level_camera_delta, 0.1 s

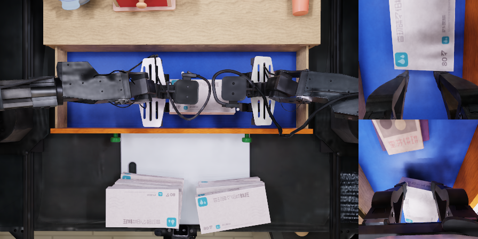R 145 682 62, -35 94 0, 0 1 -100, 35. L -42 682 59, 34 94 1, 0 1 -100, 35. Camera 755, -1 100 -1, 100 1 0

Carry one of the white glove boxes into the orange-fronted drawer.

R500500498500500501499 L500504494499500500499
